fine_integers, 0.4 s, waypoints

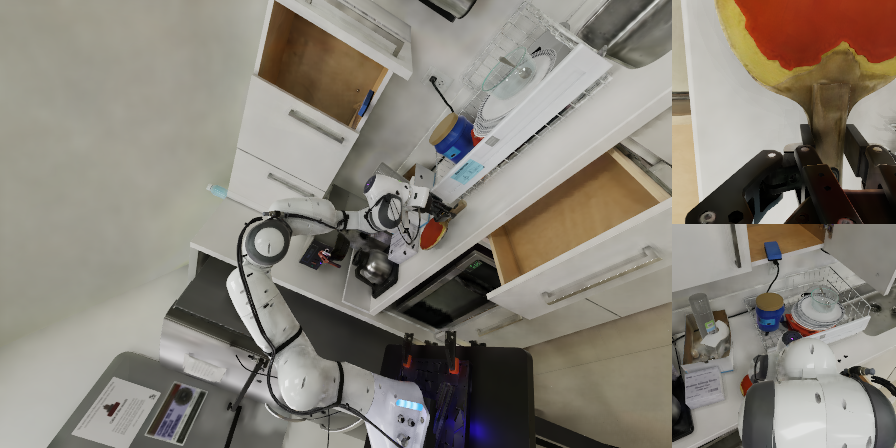R 637 -90 61, 23 7 -97, 92 31 24, 28. Camera -12 -768 574, 50 85 -16, 30 -35 -89
63665,-8962,6066,17460,24161,2821,2787

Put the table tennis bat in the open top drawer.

58025,-26557,6731,17904,24273,2304,0
